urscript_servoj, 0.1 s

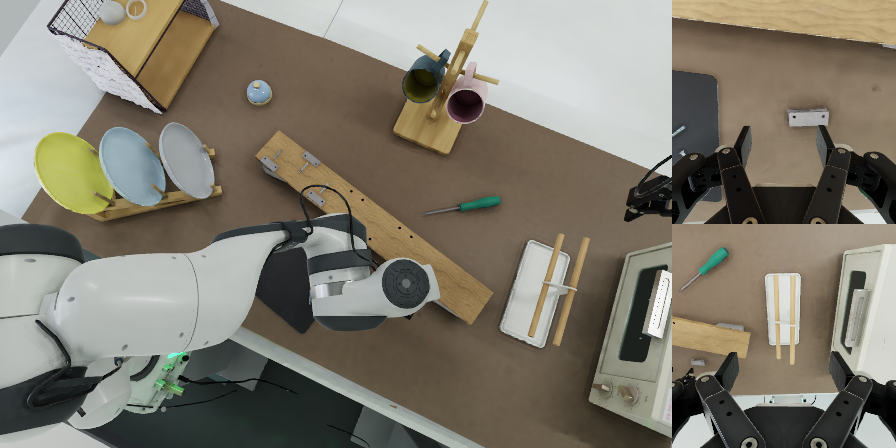R joints -1 6 6 -79 -2 82 6, 565 -369 381, -5 -5 -100, 0 -100 5, 88. L joints -34 10 -26 -123 7 132 -52, 325 -43 69, 0 2 -100, -14 -99 -2, 63. Camera 228 16 979, 23 10 -97, 41 -91 0
servoj([-0.0253, 0.1096, 0.1025, -1.3751, -0.0416, 1.4270, 0.1027]) # right
rq_move(0) # right
servoj([-0.5871, 0.1715, -0.4567, -2.1464, 0.1186, 2.2981, -0.9110]) # left
rq_move(73) # left

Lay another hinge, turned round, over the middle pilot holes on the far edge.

servoj([-0.6191, 0.2349, -0.4586, -2.1182, 0.1518, 2.3351, -0.9787]) # left
